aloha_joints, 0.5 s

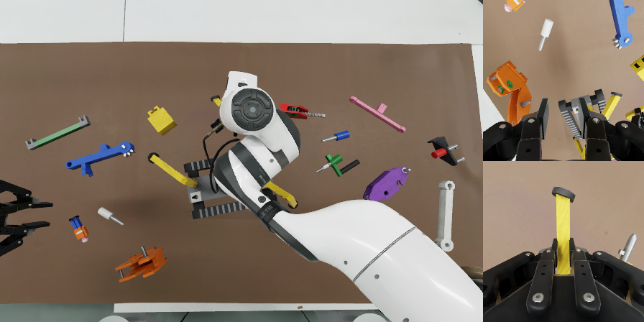R joints 25 44 9 -78 -12 141 1, 682 33 35, 27 17 -95, 62 -78 4, 17. L joints 10 -28 -6 -133 -23 105 -66, 416 382 262, 2 -32 -95, 99 -14 7, 34. Camera 462 0 748, 11 0 -99, 0 -100 0
[0.172, -0.484, -0.105, -2.324, -0.395, 1.824, -1.159, 0.39, 0.435, 0.774, 0.161, -1.370, -0.203, 2.461, 0.021, 0.19]

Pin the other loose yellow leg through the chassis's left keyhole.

[0.172, -0.484, -0.105, -2.324, -0.395, 1.824, -1.159, 0.39, 0.425, 0.736, 0.178, -1.358, -0.190, 2.399, 0.009, 0.00]
